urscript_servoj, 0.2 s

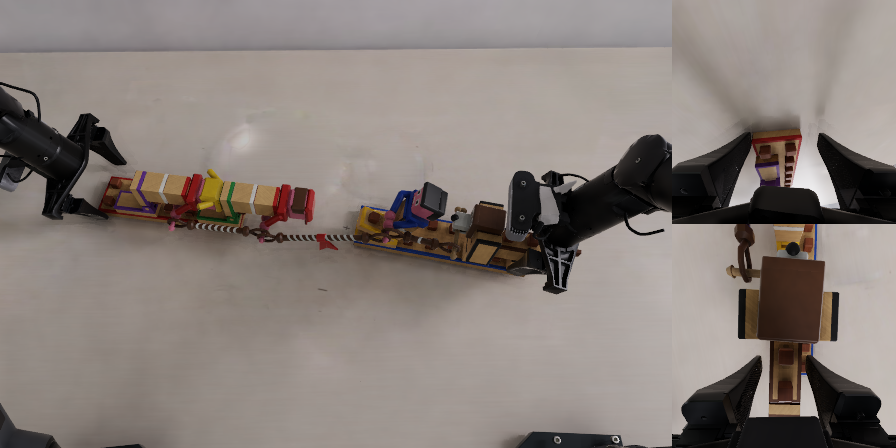R joints -12 98 -50 26 47 -100, 293 -251 60, 8 32 -94, 98 -20 1, 57. L joints 16 133 -93 -24 62 -50, 431 356 21, 6 -35 -94, 98 -18 12, 88. Camera -4 8 698, 47 -1 -88, -2 -100 0
servoj([-0.2083, 1.7125, -0.8692, 0.4469, 0.8131, -1.7485]) # right
rq_move(110) # right
servoj([0.2771, 2.3197, -1.6148, -0.4137, 1.0754, -0.8647]) # left
rq_move(30) # left

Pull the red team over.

servoj([-0.2036, 1.6907, -0.8890, 0.4437, 0.8611, -1.7174]) # right
rq_move(109) # right
servoj([0.2792, 2.3021, -1.6301, -0.3927, 1.1315, -0.8784]) # left
rq_move(26) # left
